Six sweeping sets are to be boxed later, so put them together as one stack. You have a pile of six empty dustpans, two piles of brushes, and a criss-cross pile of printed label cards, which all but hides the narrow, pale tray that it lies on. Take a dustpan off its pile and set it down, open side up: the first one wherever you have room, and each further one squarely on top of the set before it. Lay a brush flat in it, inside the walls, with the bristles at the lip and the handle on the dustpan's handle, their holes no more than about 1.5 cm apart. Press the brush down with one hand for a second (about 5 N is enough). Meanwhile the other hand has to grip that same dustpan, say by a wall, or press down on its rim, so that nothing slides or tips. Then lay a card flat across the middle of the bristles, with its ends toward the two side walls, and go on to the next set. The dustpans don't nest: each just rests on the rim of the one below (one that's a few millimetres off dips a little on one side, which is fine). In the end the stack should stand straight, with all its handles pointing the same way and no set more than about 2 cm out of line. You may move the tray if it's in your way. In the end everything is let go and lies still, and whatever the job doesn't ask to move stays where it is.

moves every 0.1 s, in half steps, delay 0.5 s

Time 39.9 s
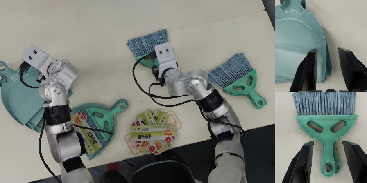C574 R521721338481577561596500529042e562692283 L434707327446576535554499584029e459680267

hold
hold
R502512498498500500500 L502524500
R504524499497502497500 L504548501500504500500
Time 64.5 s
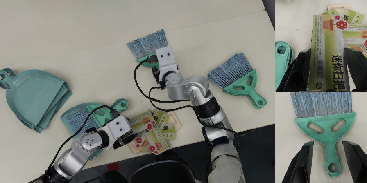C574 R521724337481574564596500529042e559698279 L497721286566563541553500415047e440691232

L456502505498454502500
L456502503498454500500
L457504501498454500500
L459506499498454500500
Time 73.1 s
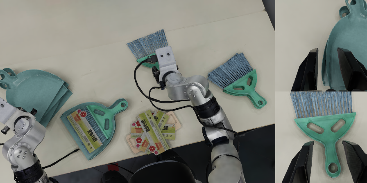C574 R521724337481574564596500529042e560698279 L412709294442569543559500581027e445696237

R502544500498490498500 L502546502
R496538499 L501534504
R504534501 L502530502
R502524500 L502524500
R502518500 L502518498
R502512498 L502512498
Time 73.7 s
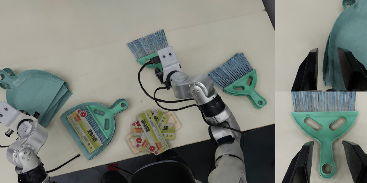C574 R522729338474575561592500539042e563697279 L413717293443570543559499580027e446698235

R502508498 L504510499
R502504498498500500467 L504508499500500500473
R502504498498500500467 L504508499498500500473
R502504498498500500480 L504506501500500500487
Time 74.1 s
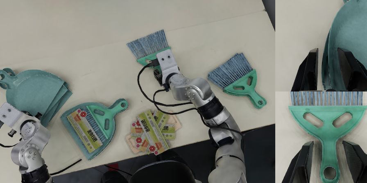C574 R522733338474575561592500539042e563697278 L413720294442569544560499580027e447700234

R502504498498500500485 L504504501
R502504498498500500485 L504502501
R502504498498500500485
R502502498
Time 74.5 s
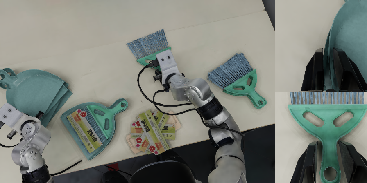C574 R522733338474575561592500539025e563698278 L413721294442569543559499581003e447700233

R502500498
R502466498 L500466500
R502432498 L500432498
R498438500 L500438500
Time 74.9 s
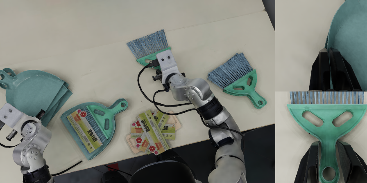C574 R522733338474575561592500539025e563698278 L413721294442569543559499581003e447700233

R491458502503500505490 L498464500
R493482503 L498490500
R491486504505500505490 L496490501
R489486504505498505490 L496490501
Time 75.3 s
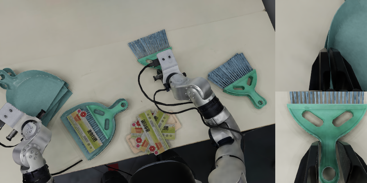C574 R524730337476577560592498539025e563697279 L413718294442569543560501580003e447699234

R490486506505500505490 L498492502
R497492503 L498494502
R497494503 L498496502
R496496501
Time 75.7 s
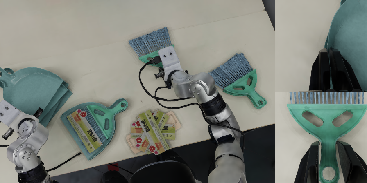C574 R524727337476577559592499538025e563696280 L413714294442570543560500580003e446698236

hold
hold
hold
hold
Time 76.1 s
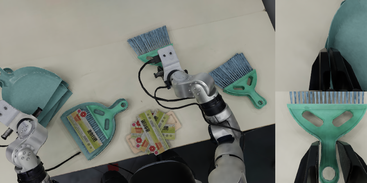C574 R523725338475575561592500539025e563696280 L413713294442569543560500580003e445697236

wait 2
L510502502498514500498
L517504506498526500498
L529506508498538500498
L537506510500544500498
L539504510500548500498
L537504510500548500498
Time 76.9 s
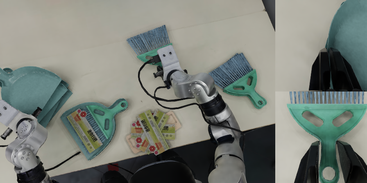C574 R523725338475575561592500539025e563696280 L413713294442569544560499580003e445697235

L535504510500548502498
L535508508500546500498
L533508507500546502498
L535510508498546502498
